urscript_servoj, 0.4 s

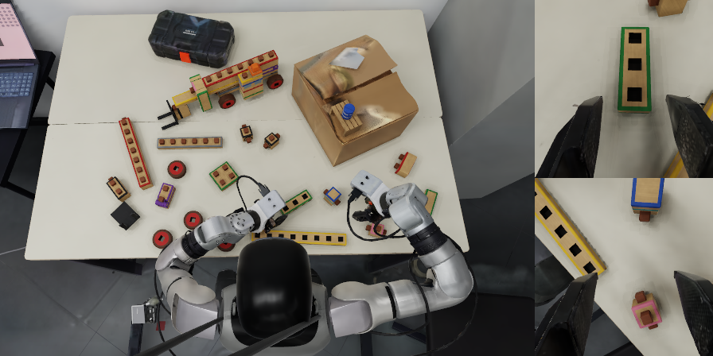R joints -41 -92 23 -20 50 68 55, 240 -226 118, 14 34 -93, 75 -65 -13, 55. L joints -41 32 -34 -31 -60 70 15, 258 -23 55, 41 -64 -65, -84 -53 -1, 45. Camera 14 3 1034, 32 0 -95, -2 -100 -1
servoj([-0.7219, -1.6038, 0.3930, -0.3556, 0.8765, 1.1875, 0.9626]) # right
rq_move(84) # right
servoj([-0.7193, 0.5541, -0.5956, -0.5445, -1.0419, 1.2289, 0.2678]) # left
rq_move(115) # left

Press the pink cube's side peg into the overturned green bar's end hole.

servoj([-0.9589, -1.5654, 0.7593, -0.4757, 0.4650, 1.2519, 1.1466]) # right
rq_move(82) # right
rq_move(110) # left
